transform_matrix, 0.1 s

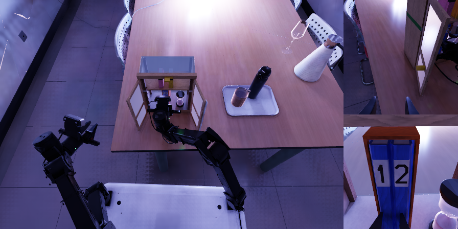R 476 31 130, 99 -2 -16, -2 -100 -3, 13. L 239 308 293, 89 -29 -34, -32 -95 -1, 27. Camera -100 -38 962, 51 3 -86, 3 -100 -2
right matrix: 0.157 -0.025 0.987 0.476 -0.031 -0.999 -0.020 0.031 0.987 -0.028 -0.157 0.130; gripper: 0.013
left matrix: 0.317 -0.315 0.894 0.239 -0.116 -0.949 -0.293 0.308 0.941 -0.011 -0.338 0.293; gripper: 0.027

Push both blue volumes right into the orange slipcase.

right matrix: 0.172 -0.022 0.985 0.486 -0.005 -1.000 -0.021 0.029 0.985 -0.002 -0.172 0.124; gripper: 0.012
left matrix: 0.317 -0.315 0.895 0.239 -0.117 -0.949 -0.292 0.308 0.941 -0.012 -0.338 0.293; gripper: 0.028
